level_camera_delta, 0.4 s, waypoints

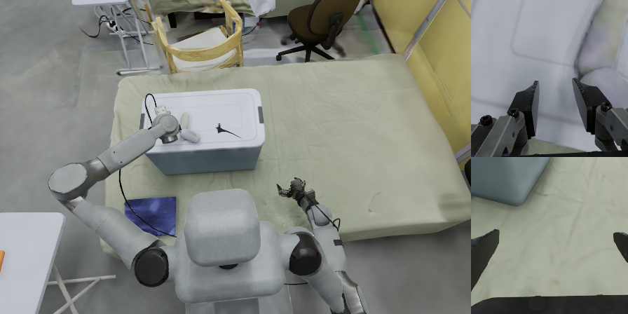R 229 1377 568, -33 57 76, 92 3 38, 100. L -313 1121 706, -15 89 44, 94 -1 34, 31. Camera 1530, -2 89 46, 100 2 0

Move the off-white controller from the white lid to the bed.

L543477517499492500538
